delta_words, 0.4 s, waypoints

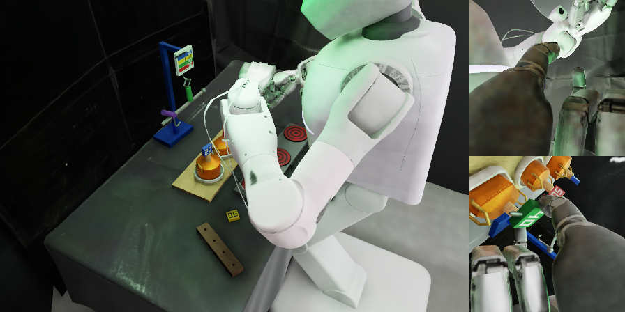R 108 753 1092, -49 58 -65, 73 -15 -67, 32, tips -45 -76 198, -43 -118 198, -24 -79 95, -4 -82 90, 15 -87 80. L 99 577 931, 26 70 66, -6 -67 74, 30, tips -47 77 196, -45 116 196, -25 78 98, -4 80 93, 15 85 83. Camera 870, -1 68 73, 100 2 0

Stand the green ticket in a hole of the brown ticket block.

R left 8 up 119 near 112 tipnear 19 ccw 32 tipleft 14 close 32r500500500 L right 0 tipaway 0 open 2t500500500i500499500m500500500r500500500
